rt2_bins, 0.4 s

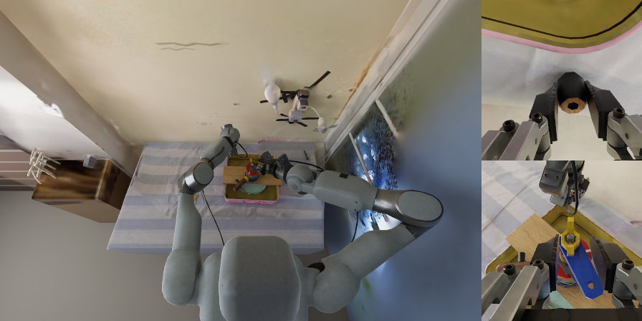R 508 -35 286, 54 46 -71, 64 -77 -1, 31. L 732 126 18, 33 10 -94, -29 96 0, 24. Camera 36 25 1293, 43 1 -90, 0 -100 -1

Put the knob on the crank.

0 128 128 128 128 128 128 173 128 127 128 128 128 128 229
